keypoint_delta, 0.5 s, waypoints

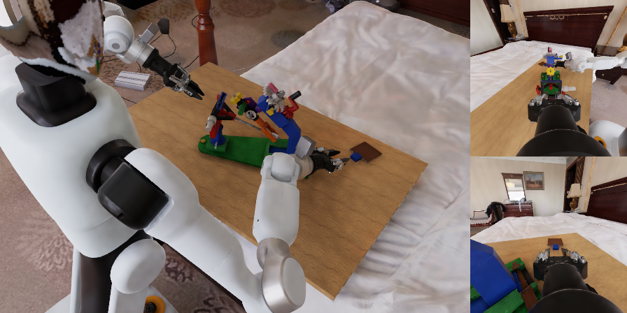R 346 858 883, 76 35 55, 59 -1 -81, 40. L -106 693 981, 78 61 -16, -21 0 -98, 22. Camera 1003, 0 70 72, 100 0 0

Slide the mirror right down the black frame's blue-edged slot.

R506514498503500496497500504 L500500500501500505500500496
